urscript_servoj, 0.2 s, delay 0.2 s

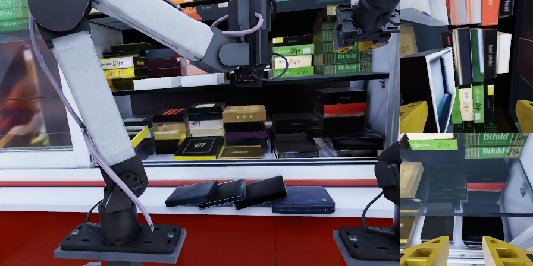R joints 13 40 60 -51 11 7, 233 -211 284, 86 0 -50, 0 -100 0, 28. L joints -60 77 47 29 -65 -88, 304 2 280, 100 8 0, 0 -5 100, 75. Camera -409 8 257, 96 17 -21, 15 -99 -8
servoj([0.2207, 0.6945, 1.0470, -0.8895, 0.1988, 0.1157]) # right
rq_move(179) # right
servoj([-1.0485, 1.3447, 0.8166, 0.5123, -1.1342, -1.5414]) # left
rq_move(51) # left

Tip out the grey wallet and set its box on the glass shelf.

rq_move(178) # right
servoj([-1.1388, 1.2638, 0.8116, 0.4089, -1.2294, -1.5770]) # left
rq_move(48) # left
